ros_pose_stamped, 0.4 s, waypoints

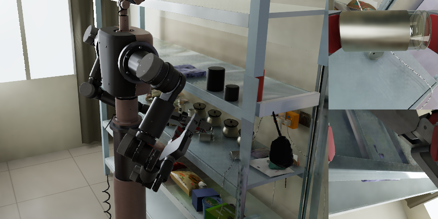R 285 -53 182, 67 69 27, -41 65 -64, 106. L 418 -42 121, 66 -74 -14, -57 -61 55, 67. Base. Camera -511 -1554 869, 38 86 -34, 91 -41 0
right_pose: {position: {x: 0.2855, y: -0.0533, z: 0.1821}, orientation: {x: -0.418, y: 0.437, z: 0.027, w: 0.796}}
right_gripper: {position: 0.1060}
left_pose: {position: {x: 0.4182, y: -0.0424, z: 0.1215}, orientation: {x: 0.749, y: -0.097, z: 0.494, w: 0.431}}
left_gripper: {position: 0.0671}
base: {forward: 0.0000, left: 0.0000, turn_left: 0.000}

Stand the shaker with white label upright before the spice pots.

right_pose: {position: {x: 0.2863, y: -0.0476, z: 0.1820}, orientation: {x: -0.359, y: 0.463, z: 0.093, w: 0.805}}
left_pose: {position: {x: 0.4053, y: -0.0323, z: 0.1332}, orientation: {x: 0.723, y: -0.042, z: 0.482, w: 0.493}}
left_gripper: {position: 0.0150}
base: {forward: 0.0000, left: 0.0001, turn_left: 0.000}
